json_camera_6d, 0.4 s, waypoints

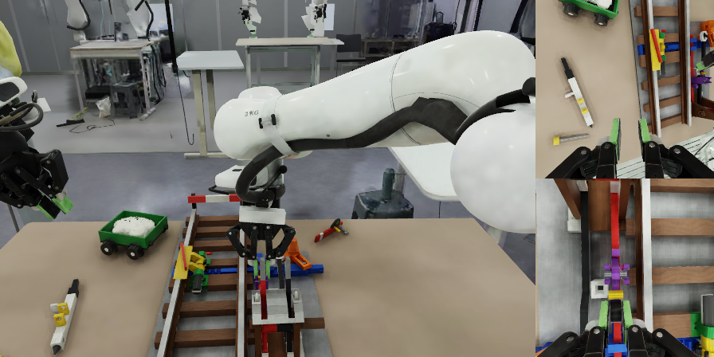R -12 179 763, 2 100 8, -100 2 -3, 13. L -342 48 644, 41 72 56, 91 -37 -20, 20. Camera 557, -1 -90 -43
{"right": {"position": [-0.012, 0.179, 0.763], "rotation": [0.036, 0.078, -0.996, -0.999, 0.023, -0.034], "gripper": 0.013}, "left": {"position": [-0.342, 0.048, 0.644], "rotation": [-0.065, -0.587, 0.807, 0.908, -0.370, -0.196], "gripper": 0.020}}

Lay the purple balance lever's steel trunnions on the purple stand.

{"right": {"position": [-0.013, 0.179, 0.763], "rotation": [0.039, 0.078, -0.996, -0.999, 0.022, -0.037], "gripper": 0.003}, "left": {"position": [-0.342, 0.048, 0.644], "rotation": [-0.064, -0.587, 0.807, 0.908, -0.370, -0.197], "gripper": 0.020}}
